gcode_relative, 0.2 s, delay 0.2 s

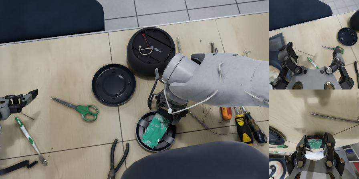R 357 -85 27, -11 10 -99, -67 -74 0, 56. L 455 346 165, 76 -22 -61, -26 -96 2, 121. Camera 176 47 856, 31 -4 -95, -14 -99 0

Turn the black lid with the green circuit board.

T1 G91 G1 X0.2 Y0.2 Z1.0 A0.0 B0.0 C0.0 S37.0
